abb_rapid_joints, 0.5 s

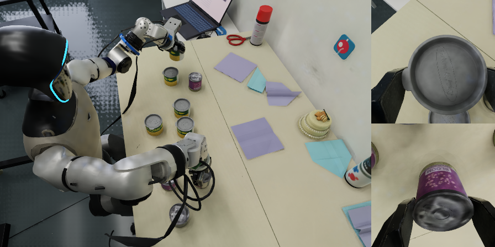R joints -115 -47 126 14 13 -18 53, 329 -134 86, 14 -9 -99, 48 88 -1, 57. L joints -50 50 25 28 -78 72 68, 337 400 132, 44 50 -75, 75 -67 -1, 69. Camera 238 -364 724, 10 55 -83, 98 -18 0
T_ROB_R: MoveAbsJ [-115.5,-47.3,126.4,13.7,13.4,-18.4,53.2], vmax, fine, tool0;
T_ROB_R: g_MoveTo 57.0;
T_ROB_L: MoveAbsJ [-49.8,49.9,25.2,28.5,-77.7,72.3,68.2], vmax, fine, tool0;
T_ROB_L: g_MoveTo 68.6;

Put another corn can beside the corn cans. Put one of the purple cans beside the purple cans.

T_ROB_R: MoveAbsJ [-110.6,-49.0,127.1,25.7,-4.1,-41.5,40.2], vmax, fine, tool0;
T_ROB_R: g_MoveTo 16.1;
T_ROB_L: MoveAbsJ [-43.0,46.2,27.3,31.1,-69.9,56.8,68.6], vmax, fine, tool0;
T_ROB_L: g_MoveTo 27.8;
